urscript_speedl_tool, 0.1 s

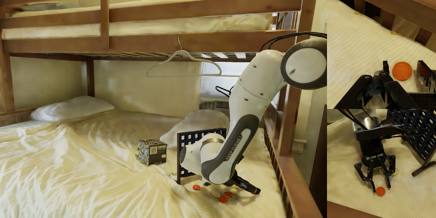R 385 465 746, 87 47 13, 23 -16 -96, 48. Camera 572, 1 19 98, 100 -4 0

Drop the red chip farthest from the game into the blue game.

speedl(in_tool([0.003, -0.001, 0.003, 0.00, 0.00, 0.00]), a=5)
rq_move(118)
